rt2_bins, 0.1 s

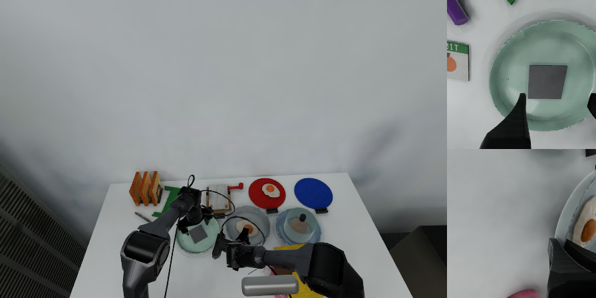R 271 -10 56, 47 -18 -87, 80 -34 50, 6. L 356 166 64, 0 0 -100, 47 -88 0, 77. Camera -101 59 959, 70 -2 -71, -5 -100 -2

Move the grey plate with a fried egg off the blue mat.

0 128 128 125 128 128 128 255 128 128 128 128 128 128 57
